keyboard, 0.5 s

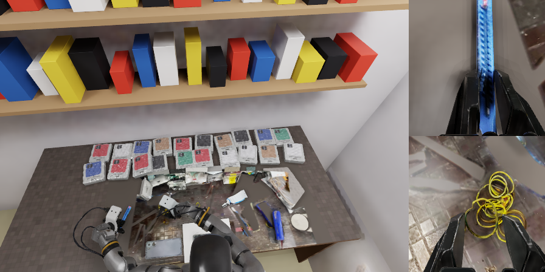R -180 1030 383, -58 78 22, 39 3 92, 35. L -403 1064 348, 14 82 55, 97 0 -25, 14. Camera 1079, 0 77 64, 100 0 0

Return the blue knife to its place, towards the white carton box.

R> a2 f17 w1 x2 L> d24 r14 s10 x14
